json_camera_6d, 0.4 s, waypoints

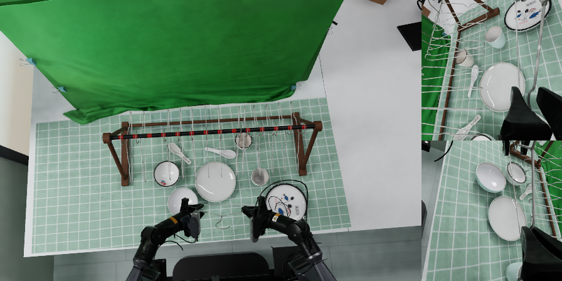R 129 255 1273, -70 -16 70, -5 -96 -27, 2. L -38 259 1285, 66 -24 72, 6 96 26, 26. Camera 1524, 0 -24 -97
{"right": {"position": [0.129, 0.255, 1.273], "rotation": [-0.717, 0.221, -0.661, -0.046, -0.962, -0.271], "gripper": 0.002}, "left": {"position": [-0.038, 0.259, 1.285], "rotation": [0.753, 0.132, -0.645, 0.058, 0.963, 0.264], "gripper": 0.026}}

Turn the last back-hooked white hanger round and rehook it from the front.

{"right": {"position": [0.128, 0.256, 1.273], "rotation": [-0.715, 0.224, -0.662, -0.050, -0.961, -0.271], "gripper": 0.000}, "left": {"position": [-0.037, 0.262, 1.288], "rotation": [0.746, 0.134, -0.653, 0.057, 0.963, 0.262], "gripper": 0.000}}
